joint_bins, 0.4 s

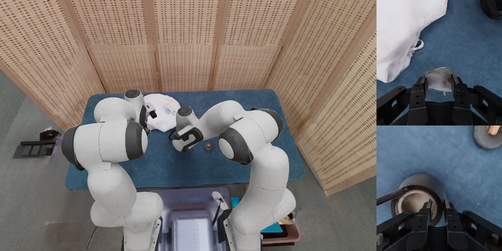R joints 25 22 9 -133 -8 154 46, 430 45 53, 0 0 -100, -78 -63 0, 17. L joints 5 5 -2 -142 0 148 11, 474 281 124, 0 0 -100, -79 -61 0, 35. Camera -159 49 1166, 54 -2 -84, 0 -100 2

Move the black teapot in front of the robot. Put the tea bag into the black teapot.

127 127 128 127 130 128 126 149 128 128 128 128 128 128 128 0
